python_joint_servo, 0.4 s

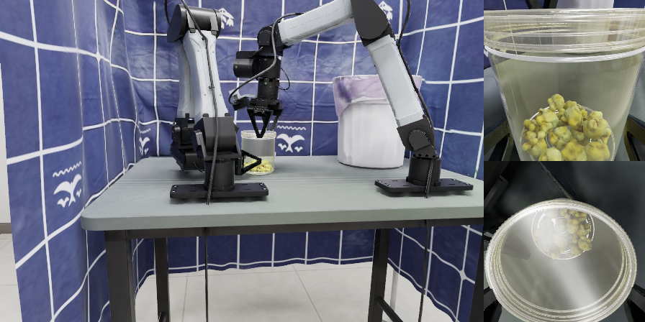R joints 54 115 99 -71 -1 -11, 233 93 118, 2 7 -100, 90 -43 -1, 96. L joints 21 112 20 8 87 82, 229 137 42, 36 -93 -5, -93 -36 1, 87. Camera -663 261 204, 98 -11 -19, -12 -99 1
right.servo_j([0.936, 2.003, 1.736, -1.240, -0.022, -0.188])
right.gripper.move(0.096)
left.servo_j([0.361, 1.947, 0.354, 0.143, 1.517, 1.438])
left.gripper.move(0.087)

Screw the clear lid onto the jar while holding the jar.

right.servo_j([0.971, 2.001, 1.737, -1.247, 0.009, 0.242])
right.gripper.move(0.080)
left.servo_j([0.361, 1.949, 0.355, 0.143, 1.518, 1.439])
left.gripper.move(0.081)
